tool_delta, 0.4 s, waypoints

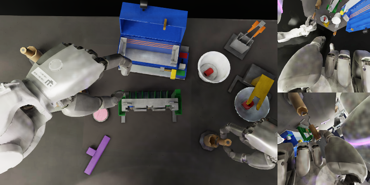R 220 698 -16, -64 77 -5, 15 6 -99, 17, tips -50 -74 197, -47 -98 196, -29 -70 100, -9 -76 95, 9 -85 85. L -36 477 98, 58 81 4, 22 -21 95, 28, tips -46 78 194, -44 113 194, -23 78 97, -4 79 90, 17 85 83. Camera 866, -1 99 16, 100 1 0

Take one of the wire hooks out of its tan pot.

R479497473499499501483l500500500 L500500500500500500502t500501500i500500500m500500500r500500500
